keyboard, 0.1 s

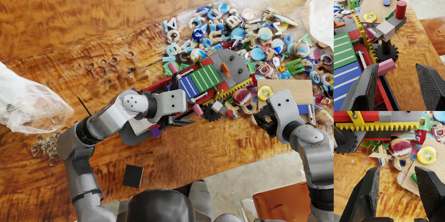R 237 707 161, -29 77 57, 89 -1 46, 38. L 60 693 157, 84 54 3, 4 0 -100, 40. Camera 846, 0 97 23, 100 0 0

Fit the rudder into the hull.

R> d7 f2 s1 e1
